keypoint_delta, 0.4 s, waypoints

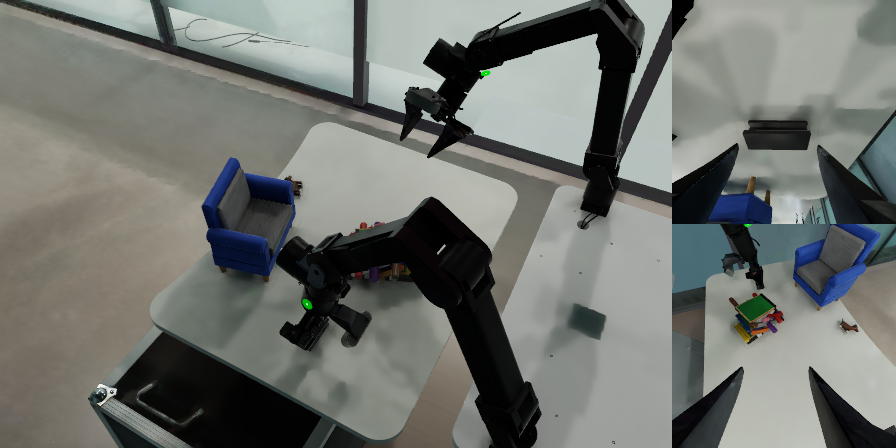R 166 835 964, -56 64 -52, -68 0 73, 74. L -52 991 626, -15 98 9, -51 0 -86, 89. Camera 1024, 0 75 66, 100 0 0

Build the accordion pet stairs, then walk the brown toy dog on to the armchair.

R500500500497500504503500497 L497516502498500497502500505
